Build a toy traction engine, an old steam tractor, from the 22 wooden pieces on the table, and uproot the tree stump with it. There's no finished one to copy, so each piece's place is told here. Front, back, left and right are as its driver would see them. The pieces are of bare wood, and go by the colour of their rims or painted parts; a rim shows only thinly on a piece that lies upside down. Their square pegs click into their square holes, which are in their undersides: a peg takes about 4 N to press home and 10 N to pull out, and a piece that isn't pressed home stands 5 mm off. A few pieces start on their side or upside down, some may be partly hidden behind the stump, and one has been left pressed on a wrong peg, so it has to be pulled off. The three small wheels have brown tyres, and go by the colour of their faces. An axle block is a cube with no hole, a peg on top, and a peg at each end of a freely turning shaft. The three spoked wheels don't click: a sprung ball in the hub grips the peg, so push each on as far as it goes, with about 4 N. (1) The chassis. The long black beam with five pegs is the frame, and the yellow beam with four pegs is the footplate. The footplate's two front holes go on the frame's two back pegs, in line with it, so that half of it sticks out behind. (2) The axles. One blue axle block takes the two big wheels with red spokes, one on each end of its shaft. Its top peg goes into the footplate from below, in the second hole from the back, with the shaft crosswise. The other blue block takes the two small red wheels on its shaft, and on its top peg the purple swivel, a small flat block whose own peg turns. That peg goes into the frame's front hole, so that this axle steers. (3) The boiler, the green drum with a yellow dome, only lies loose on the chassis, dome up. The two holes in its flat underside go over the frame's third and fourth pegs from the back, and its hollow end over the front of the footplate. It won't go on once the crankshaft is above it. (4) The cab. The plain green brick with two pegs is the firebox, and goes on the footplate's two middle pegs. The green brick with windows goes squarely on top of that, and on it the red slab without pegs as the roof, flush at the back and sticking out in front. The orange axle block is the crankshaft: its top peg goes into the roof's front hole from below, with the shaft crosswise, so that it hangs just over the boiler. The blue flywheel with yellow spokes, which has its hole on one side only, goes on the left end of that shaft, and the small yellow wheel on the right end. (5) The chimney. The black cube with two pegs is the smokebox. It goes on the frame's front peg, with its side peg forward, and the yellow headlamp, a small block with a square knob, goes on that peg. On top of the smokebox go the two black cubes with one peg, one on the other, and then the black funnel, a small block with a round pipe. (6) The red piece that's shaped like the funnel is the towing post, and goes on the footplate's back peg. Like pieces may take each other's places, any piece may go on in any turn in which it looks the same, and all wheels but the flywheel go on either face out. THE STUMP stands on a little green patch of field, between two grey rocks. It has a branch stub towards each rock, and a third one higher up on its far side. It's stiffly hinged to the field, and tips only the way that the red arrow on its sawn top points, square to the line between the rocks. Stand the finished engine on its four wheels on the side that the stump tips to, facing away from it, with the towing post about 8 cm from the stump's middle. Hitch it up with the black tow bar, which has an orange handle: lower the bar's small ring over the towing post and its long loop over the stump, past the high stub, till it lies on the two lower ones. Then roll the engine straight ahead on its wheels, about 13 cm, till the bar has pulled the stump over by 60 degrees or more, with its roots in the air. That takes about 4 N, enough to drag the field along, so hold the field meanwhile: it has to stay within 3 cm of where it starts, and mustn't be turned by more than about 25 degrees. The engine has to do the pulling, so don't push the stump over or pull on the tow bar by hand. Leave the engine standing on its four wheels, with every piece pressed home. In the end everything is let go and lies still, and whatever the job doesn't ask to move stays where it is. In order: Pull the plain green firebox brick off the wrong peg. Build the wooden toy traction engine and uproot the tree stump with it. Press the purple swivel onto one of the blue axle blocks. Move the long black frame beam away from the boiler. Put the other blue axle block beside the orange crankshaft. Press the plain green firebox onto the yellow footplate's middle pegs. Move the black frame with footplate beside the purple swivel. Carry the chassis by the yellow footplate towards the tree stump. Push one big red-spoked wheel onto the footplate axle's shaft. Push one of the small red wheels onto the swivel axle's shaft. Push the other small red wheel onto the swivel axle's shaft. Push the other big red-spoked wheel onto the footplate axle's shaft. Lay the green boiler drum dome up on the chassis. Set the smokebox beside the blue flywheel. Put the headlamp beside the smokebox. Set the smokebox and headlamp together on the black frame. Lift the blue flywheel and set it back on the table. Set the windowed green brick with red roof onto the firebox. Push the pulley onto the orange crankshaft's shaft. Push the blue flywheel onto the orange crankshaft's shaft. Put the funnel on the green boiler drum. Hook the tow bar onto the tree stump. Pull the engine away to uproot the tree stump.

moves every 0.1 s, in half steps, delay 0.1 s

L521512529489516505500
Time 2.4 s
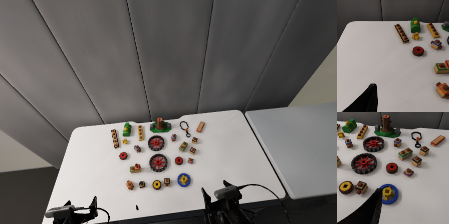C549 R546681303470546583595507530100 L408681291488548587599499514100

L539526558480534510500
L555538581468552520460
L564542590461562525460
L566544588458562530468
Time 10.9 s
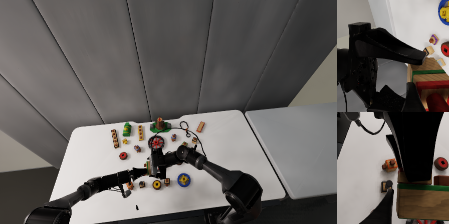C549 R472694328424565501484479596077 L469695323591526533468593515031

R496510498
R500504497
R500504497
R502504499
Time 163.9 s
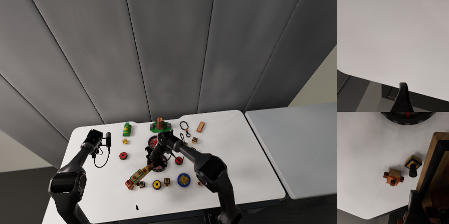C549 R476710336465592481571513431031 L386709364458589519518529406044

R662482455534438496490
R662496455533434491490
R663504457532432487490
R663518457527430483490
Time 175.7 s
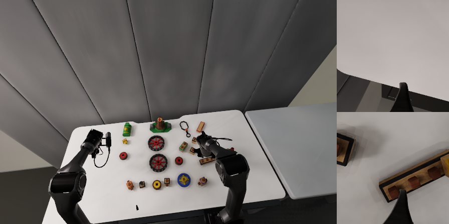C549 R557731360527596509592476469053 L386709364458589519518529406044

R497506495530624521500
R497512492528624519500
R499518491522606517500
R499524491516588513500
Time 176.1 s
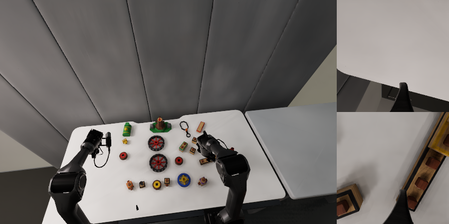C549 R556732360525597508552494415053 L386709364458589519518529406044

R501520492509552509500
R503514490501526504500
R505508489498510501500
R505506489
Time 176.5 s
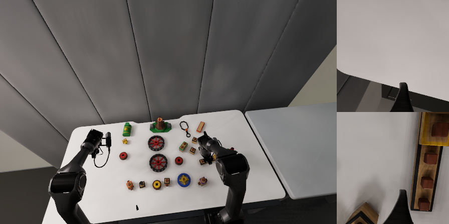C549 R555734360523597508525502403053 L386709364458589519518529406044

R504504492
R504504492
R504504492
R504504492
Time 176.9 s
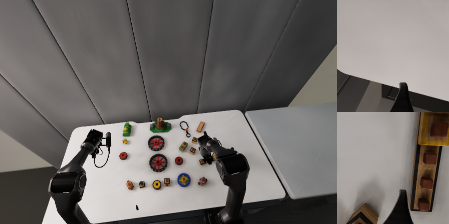C549 R555734360523597507524502403053 L386709364458589519518529406044

R501502494
hold
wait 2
R504516502
R508534504
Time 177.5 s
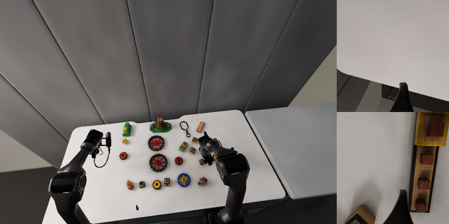C549 R556735359523597506524501403053 L386709364458589519518529406044

R511548505
R513554508502496499500
R511544509
R511534509
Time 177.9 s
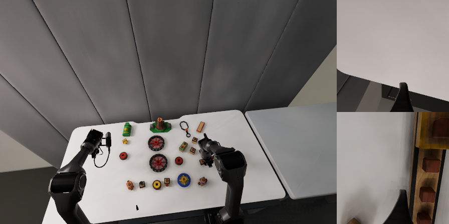C549 R557742359523597505523500403053 L386709364458589519518529406044

R507518507
R506508505
R503502505
R503502505
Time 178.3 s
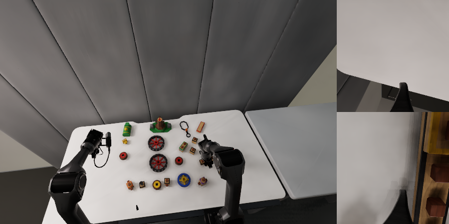C549 R558746359523597506524500403053 L386709364458589519518529406044

R503500505
R503500505
R502500503500498500460
R501500502500500500460
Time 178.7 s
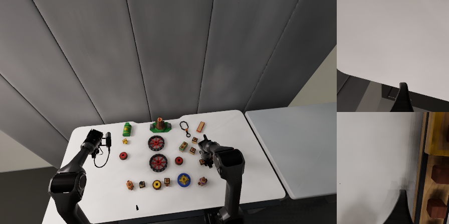C549 R558746360523597506524500403046 L386709364458589519518529406044

R501500502500500500461
R500500500500500500469
R500500500500500500469
R500500500500500500469
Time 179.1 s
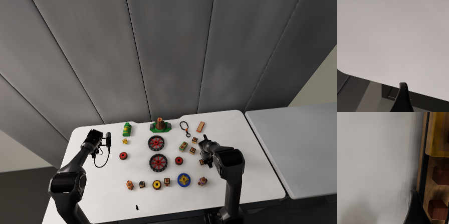C549 R558746360523597506524500403031 L386709364458589519518529406044

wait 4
R500480500
R498462497
R489434481498472501490
R480406468497446502490
R473412458494424502490
R472428454494416502490
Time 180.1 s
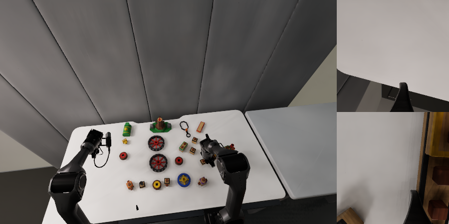C549 R558737357521597509540500408031 L386709364458589519518529406044

R470448455494412502490
R470456458497412502490
R469462460497410502490
R469466463497412502490
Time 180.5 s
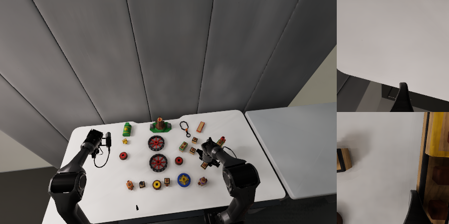C549 R554729350514598513578497437031 L386709364458589519518529406044

R469472463498410504490
R469474463500412503490
R468480462500412503490
R468484462500412503490
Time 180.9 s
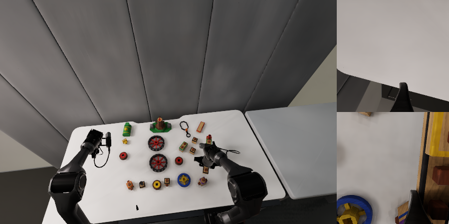C549 R550726343506599514598497482031 L386709364458589519518529406044

R467494460500410503490
R465502458498410504490
R467516472501438504490
R471522486503464505490
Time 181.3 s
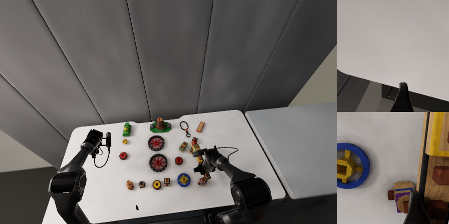C549 R547727335498599510595498531031 L386709364458589519518529406044

R477514502506486505490
R483504507506494505490
R487498507505498504490
R489496505505500504490
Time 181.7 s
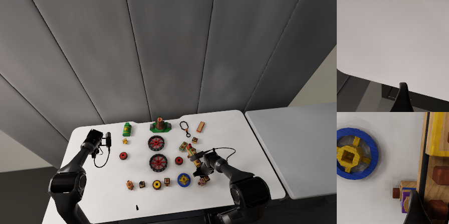C549 R545730334496599511591499540031 L386709364458589519518529406044

R489496505
R490496507
R492496506
R493496505
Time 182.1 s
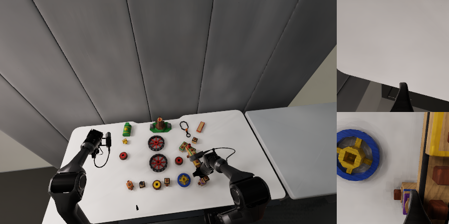C549 R544730334496599511591499541031 L386709364458589519518529406044

R497496502
hold
hold
hold
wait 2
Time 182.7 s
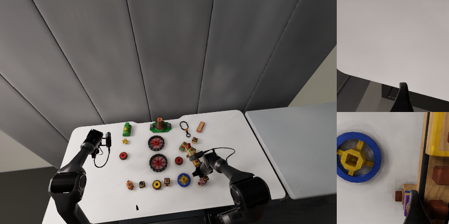C549 R543730334495599512591500541031 L386709364458589519518529406044

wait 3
R497502500
R496506498501502502490
R494508499
R496508498
R496508498
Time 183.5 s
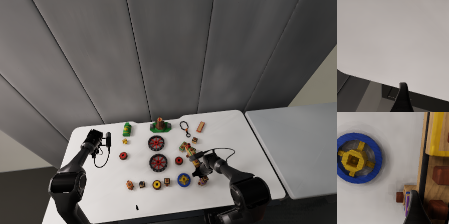C549 R543730334494599513591500540031 L386709364458589519518529406044

R496510498
R496510498
R499510498
R499510498
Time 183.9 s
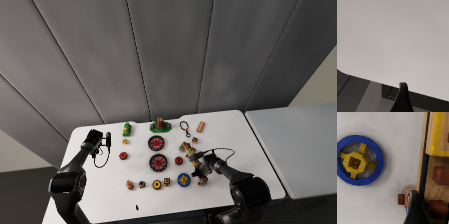C549 R542730334494599514592500540031 L386709364458589519518529406044

R500510497
R500510497
R502510496
R502508496
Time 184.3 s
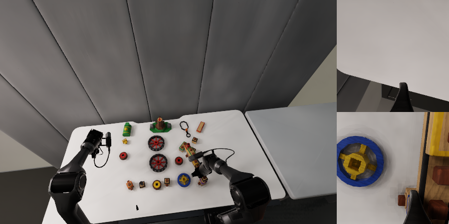C549 R542730334494599515592500540031 L386709364458589519518529406044

R500506497
R500504497
hold
hold
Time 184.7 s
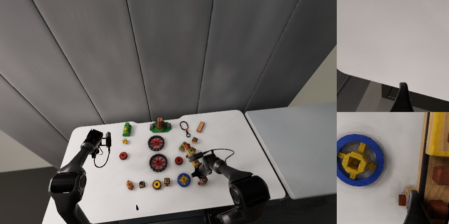C549 R542731334494599513592500540031 L386709364458589519518529406044

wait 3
R500502500
hold
R500502500
R500502500
R501502502
R500504500
hold
hold
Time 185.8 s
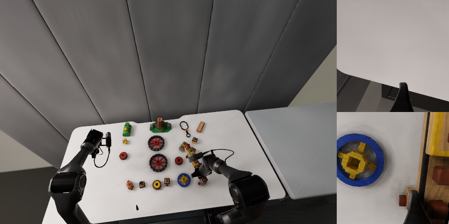C549 R542732334494599513592500540031 L386709364458589519518529406044

R500502500
R500502500
R500502500
R500504500
R500504500
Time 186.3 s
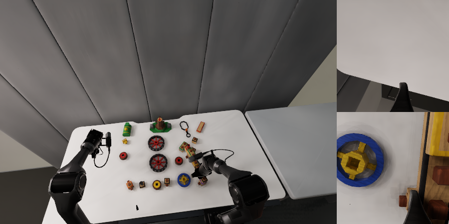C549 R542732334494599513592500540031 L386709364458589519518529406044

R500506500
R500506500
hold
hold
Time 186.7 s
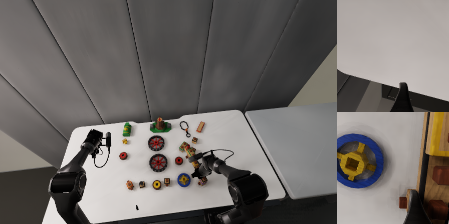C549 R542733334494599513592500540031 L386709364458589519518529406044

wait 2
R500504500
R500506500
R500510500497500500490
R500514500
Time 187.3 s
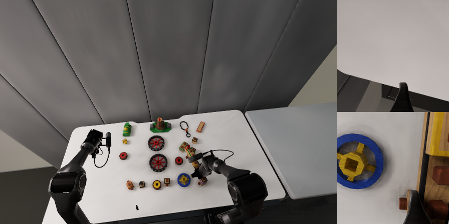C549 R542734334494599513592500540031 L386709364458589519518529406044

R500512500
R500508500
R502504499
hold
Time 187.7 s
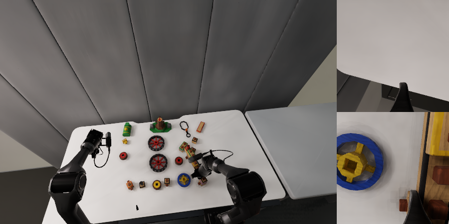C549 R542735334494599513592500540031 L386709364458589519518529406044

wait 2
R499486498
R499470498502498499490
R519454496494514499490
R539440499489532498490
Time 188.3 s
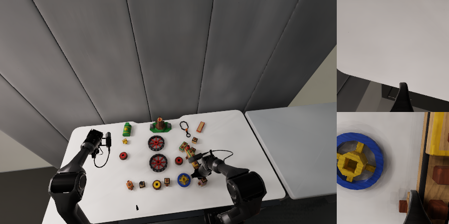C549 R542734334495599512592500540031 L386709364458589519518529406044

R550450501483550497490
R554466500479562498490
R554494500479560498490
R556514499478556496490
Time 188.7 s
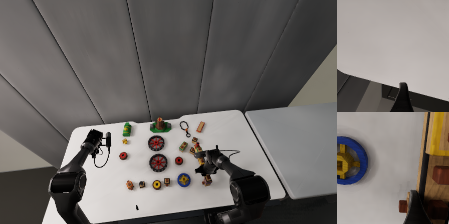C549 R550729333498600503599501515031 L386709364458589519518529406044

R536526499486536498490
R518526502493518497490
R505514504499506498490
R502504503
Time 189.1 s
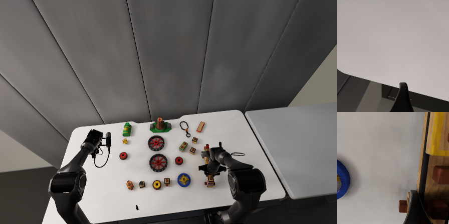C549 R555734333500600495600500496031 L386709364458589519518529406044

hold
R502496499
R503496498
R503496498
R503496498
R502496499
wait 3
